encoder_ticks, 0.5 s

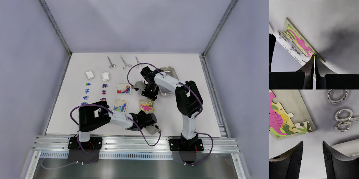R joints 33 114 85 -57 -4 -44, 307 -120 42, 1 9 -100, 98 -22 -1, 38. L joints -76 110 54 -2 -29 67, 205 -49 14, 58 -33 -74, -50 57 -65, 0. Camera -176 0 942, 52 1 -86, 2 -100 0
2419,3339,3010,1395,2005,1547,38,1180,3295,2658,2028,1714,2812,0

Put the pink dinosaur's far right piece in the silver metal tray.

2450,3302,2944,1440,2012,1440,37,1180,3297,2655,2021,1724,2812,0
